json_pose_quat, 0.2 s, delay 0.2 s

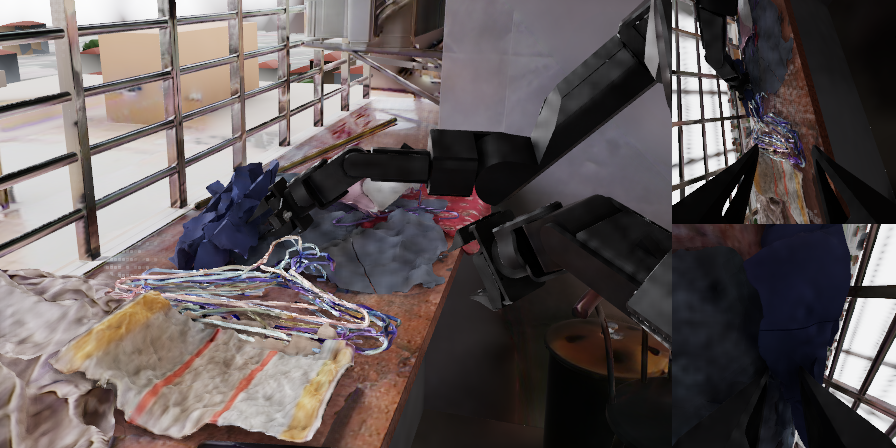R 681 -125 57, 81 8 -58, 58 6 81, 34. L 249 151 135, 64 -55 -53, -51 21 -83, 62. Camera 132 1018 492, 31 -90 -32, -95 -32 0
{"right": {"position": [0.681, -0.125, 0.057], "rotation": [0.308, 0.596, 0.659, 0.338], "gripper": 0.034}, "left": {"position": [0.249, 0.151, 0.135], "rotation": [0.164, -0.435, 0.759, -0.456], "gripper": 0.062}}

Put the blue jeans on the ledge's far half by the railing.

{"right": {"position": [0.666, -0.125, 0.070], "rotation": [0.309, 0.595, 0.659, 0.341], "gripper": 0.036}, "left": {"position": [0.250, 0.150, 0.135], "rotation": [0.163, -0.435, 0.759, -0.457], "gripper": 0.061}}
